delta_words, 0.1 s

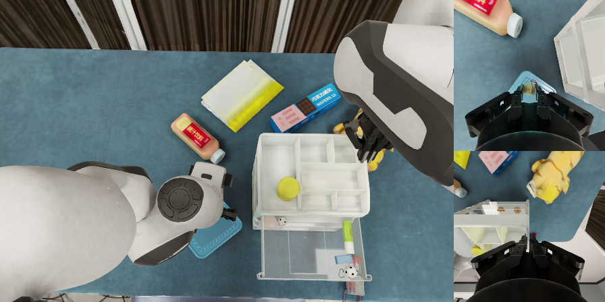R 268 611 237, -1 94 -35, 100 0 -2, 5. L -40 821 168, 11 98 15, 96 -7 -26, 25. Camera 852, -1 93 37, 100 1 0

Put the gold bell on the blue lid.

R right 0 tipaway 0 close 5 L down 1 away 1 tipaway 0 close 25
